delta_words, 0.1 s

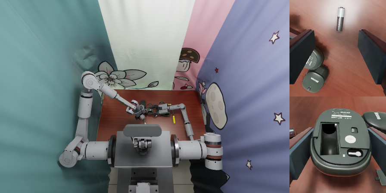R 18 1308 511, -92 38 0, 0 -2 100, 57. L -36 1222 421, 15 99 0, -86 13 -49, 49. Camera 1346, -1 89 46, 100 1 0

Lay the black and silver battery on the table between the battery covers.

R right 2 down 7 near 1 tipright 2 close 41 L right 4 up 1 tipright 1 open 1
